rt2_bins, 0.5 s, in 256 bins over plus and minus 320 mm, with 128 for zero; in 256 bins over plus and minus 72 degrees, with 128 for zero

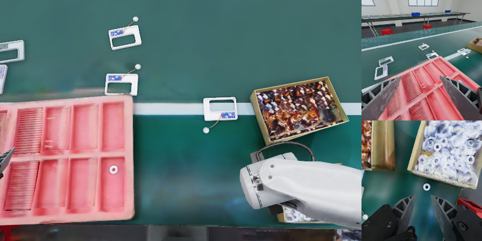R 202 -220 63, 8 -19 -98, -96 -29 -2, 31. L 262 386 196, 75 -35 -56, -41 -91 1, 83. Camera 119 -15 831, 30 0 -95, 1 -100 0

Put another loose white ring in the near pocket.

0 128 127 123 128 128 129 155 128 128 128 128 128 128 0
